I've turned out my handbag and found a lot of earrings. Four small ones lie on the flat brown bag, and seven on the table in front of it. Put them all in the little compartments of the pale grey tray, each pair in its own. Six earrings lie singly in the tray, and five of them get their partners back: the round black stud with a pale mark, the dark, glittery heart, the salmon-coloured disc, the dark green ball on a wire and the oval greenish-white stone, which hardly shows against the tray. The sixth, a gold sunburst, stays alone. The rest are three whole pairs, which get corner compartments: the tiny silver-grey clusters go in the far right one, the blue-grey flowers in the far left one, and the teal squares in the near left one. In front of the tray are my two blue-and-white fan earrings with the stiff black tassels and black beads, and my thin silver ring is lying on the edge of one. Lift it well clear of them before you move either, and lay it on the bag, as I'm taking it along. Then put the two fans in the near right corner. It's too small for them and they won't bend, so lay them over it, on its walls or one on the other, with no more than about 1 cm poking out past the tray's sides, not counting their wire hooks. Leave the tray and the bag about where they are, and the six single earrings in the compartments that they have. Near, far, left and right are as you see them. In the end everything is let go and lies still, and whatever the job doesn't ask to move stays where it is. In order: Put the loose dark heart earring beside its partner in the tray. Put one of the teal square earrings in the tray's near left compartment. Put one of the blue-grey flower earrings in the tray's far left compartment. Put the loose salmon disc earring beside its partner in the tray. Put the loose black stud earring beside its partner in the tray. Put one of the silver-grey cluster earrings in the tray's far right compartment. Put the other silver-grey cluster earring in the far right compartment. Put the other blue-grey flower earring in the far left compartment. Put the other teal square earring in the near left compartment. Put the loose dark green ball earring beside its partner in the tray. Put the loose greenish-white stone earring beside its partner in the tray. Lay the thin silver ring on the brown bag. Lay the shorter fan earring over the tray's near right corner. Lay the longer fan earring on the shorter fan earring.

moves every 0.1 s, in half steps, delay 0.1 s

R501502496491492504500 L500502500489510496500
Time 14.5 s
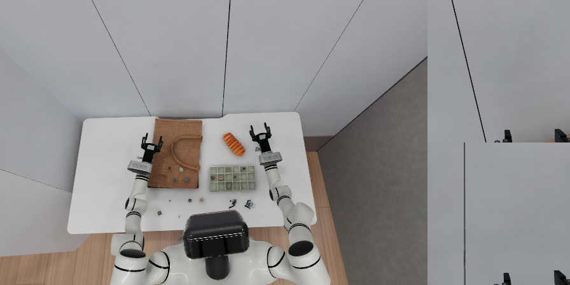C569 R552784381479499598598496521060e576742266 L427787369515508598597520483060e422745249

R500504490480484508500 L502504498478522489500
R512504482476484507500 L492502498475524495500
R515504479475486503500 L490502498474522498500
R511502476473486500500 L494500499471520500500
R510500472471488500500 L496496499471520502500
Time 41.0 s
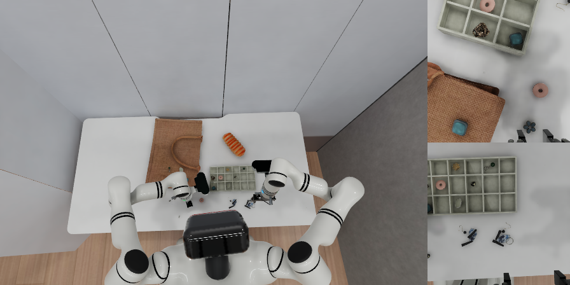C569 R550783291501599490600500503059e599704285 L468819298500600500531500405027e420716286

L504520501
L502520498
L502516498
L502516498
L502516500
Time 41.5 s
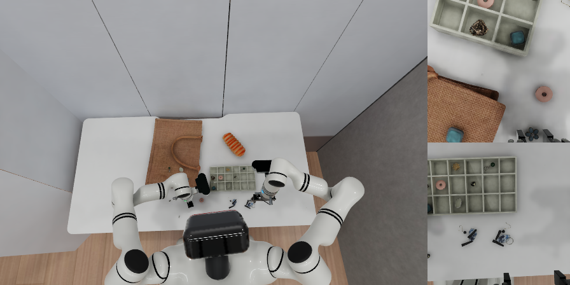C569 R550783291501599490600500503059e599704285 L468823298500600500531500405027e422718286

L502510500
L500506498
L500506498
L500506500500502500473
L502504500500502500473
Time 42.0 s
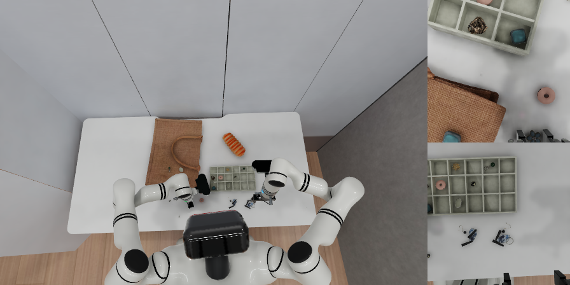C569 R550783291501599490600500503059e599704285 L469825298500600500530500405022e422719285

L502504500500500500484
L502502500500500500484
L502502500500500500484
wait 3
L503470503
L505438505502500498490
L527428537507500497490
L546436561509502498490
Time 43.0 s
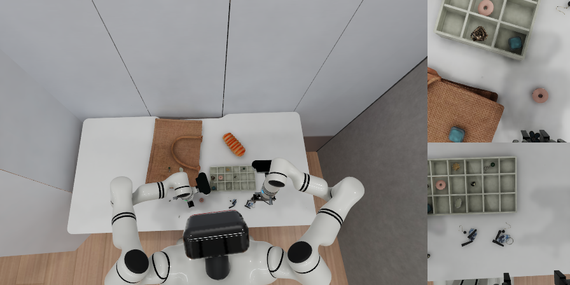C569 R550783291501599490600500503059e599704285 L470818299501600501531501405017e422716287

L555462569509502496490
L550488560507500497490
L549498556505500497490
L536498532
L534498534502500498490
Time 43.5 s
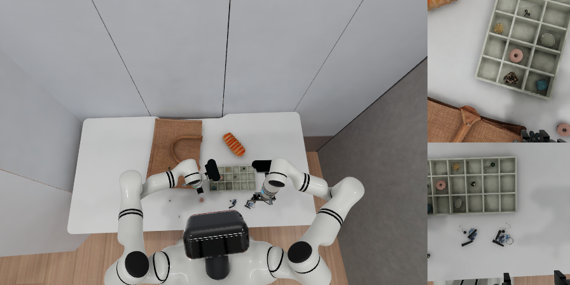C569 R550783291501599490600500503059e599704285 L481812314503600507530506405017e431712292

L541498546504500499490
L555496559507500495490
L536498532
L532500530
L535502536502500498490
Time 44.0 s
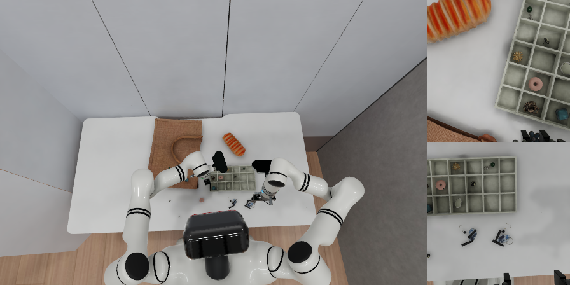C569 R550783291501599490600500503059e599704285 L490812325505599510530508405017e442712293

L541502539505498497490
L533502528
L524502520502500498490
L519508514
L512514509
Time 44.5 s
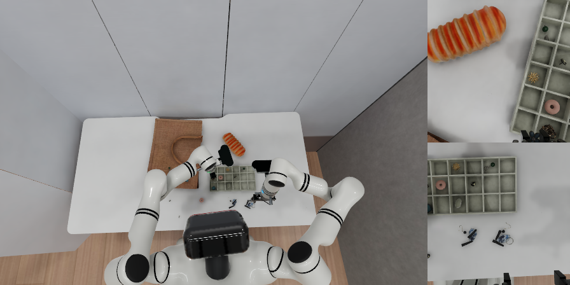C569 R550783291501599490600500503059e599704285 L496813333506599513530511405017e452713292

L511514504
L512512503
L511510504500500498490
L511510504
L507508504
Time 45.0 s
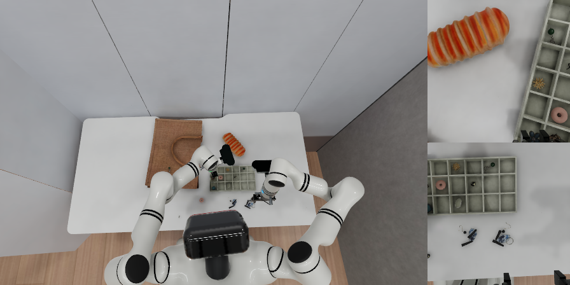C569 R550783291501599490600500503059e599704285 L498816334507599513530511405017e456714290

L506506499500500498514
L504504499500500498507
L500504498
hold
hold
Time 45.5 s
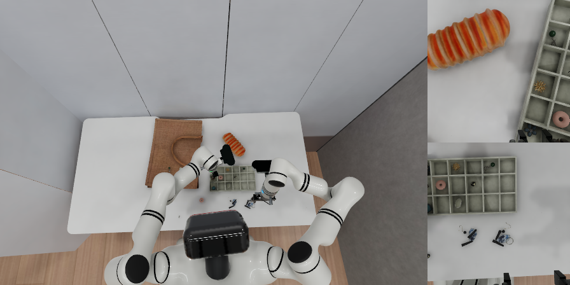C569 R550783291501599490600500503059e599704285 L499817334508599514530511405024e456714290

hold
L496474489500500502509
L490446479497500503509
L477456462495502503506
L466482448495500505500
L467496446493502505500
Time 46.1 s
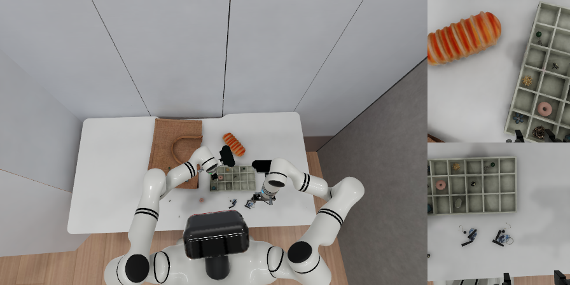C569 R550783291501599490600500503059e599704285 L497810328506599511531509405032e449711293

L469502446493502503500
L466506441495500503500
L467506444495502505500
L469506444493502505500
L471506447493500503500
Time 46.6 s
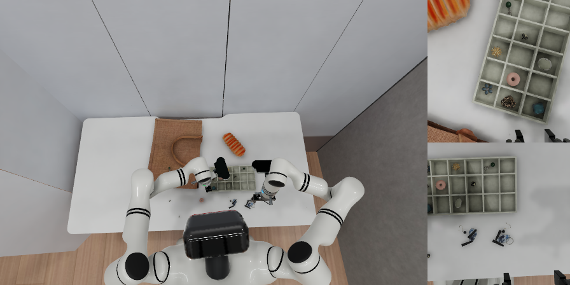C569 R550783291501599490600500503059e599704285 L490811313503600506530505405032e439712293

L472506451
L480504469497500503500
L483502474
L487502475498500502500
L487502475
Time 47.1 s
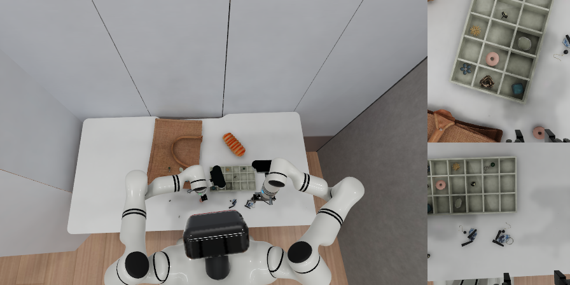C569 R550783291501599490600500503059e599704285 L485812303501600503530502405032e434713292

L487502483498500502500
L489502485
L489502485
L491502486498500502500
L490500488
